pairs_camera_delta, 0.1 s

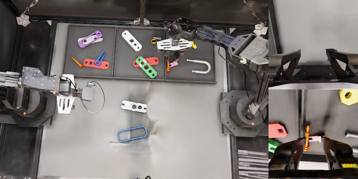R 176 -138 1093, 2 51 86, 100 -8 2, 30. L -258 38 964, -1 24 97, -4 97 -24, 52. Camera 1061, 0 -23 -97

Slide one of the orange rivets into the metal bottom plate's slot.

R: position x=+0 y=-5 z=-23 rotation rx=-0.1 ry=+0.1 rz=+0.0 grip=+1 | L: position x=+0 y=+0 z=+0 rotation rx=+0.0 ry=-0.1 rz=+0.0
